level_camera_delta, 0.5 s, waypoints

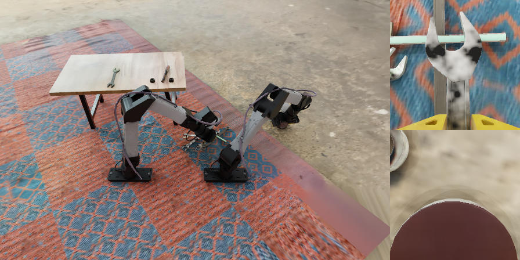R 486 972 1094, -9 92 37, 97 1 23, 78. L 77 915 934, 42 79 44, 72 0 -69, 12. Camera 990, 0 68 73, 100 0 0

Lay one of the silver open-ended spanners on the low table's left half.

R459405464505535498501 L388345498508474492488
